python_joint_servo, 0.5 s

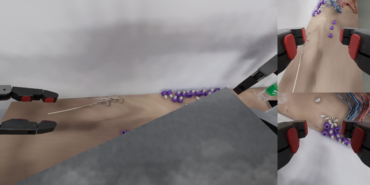R joints 145 18 37 104 99 -86 -6, 270 -742 185, 9 -3 -100, -8 100 -4, 106. L joints -138 -54 117 -92 -102 96 57, 471 189 309, -13 -78 -61, -98 19 -4, 106. Torso joints 582. Base. Head -25 55. Camera 126 -28 778, 50 -22 -84, -42 -91 -1
right.servo_j([2.538, 0.323, 0.648, 1.818, 1.727, -1.501, -0.106])
right.gripper.move(0.106)
left.servo_j([-2.405, -0.944, 2.039, -1.600, -1.776, 1.676, 0.988])
left.gripper.move(0.106)
torso.move(0.582)
base.move(0.000, 0.000, 0.000)
head.move(-0.436, 0.960)

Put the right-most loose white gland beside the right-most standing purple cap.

right.servo_j([2.541, 0.352, 0.628, 1.817, 1.727, -1.476, -0.123])
head.move(-0.434, 0.957)
